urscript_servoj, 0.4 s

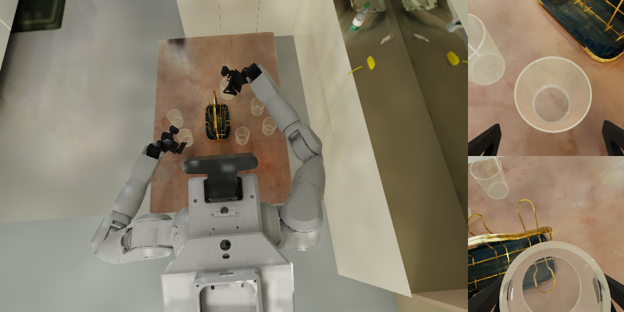R joints -49 -24 47 63 -8 -30 59, 758 -33 243, 20 66 -73, 96 -29 0, 72. L joints -6 44 -16 -105 25 38 19, 521 251 112, 55 -42 -72, -60 -80 0, 90. Camera -33 -21 1410, 32 -2 -95, -7 -100 -1
servoj([-0.8599, -0.4126, 0.8281, 1.1071, -0.1469, -0.5233, 1.0213]) # right
rq_move(52) # right
servoj([-0.1051, 0.7612, -0.2876, -1.8273, 0.4349, 0.6717, 0.3358]) # left
rq_move(1) # left

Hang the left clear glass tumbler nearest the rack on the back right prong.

servoj([-0.8220, -0.3682, 0.8466, 1.0003, -0.1364, -0.4165, 0.9818]) # right
rq_move(95) # right
servoj([-0.0187, 0.7237, -0.3754, -1.7320, 0.4245, 0.6362, 0.3265]) # left
rq_move(0) # left
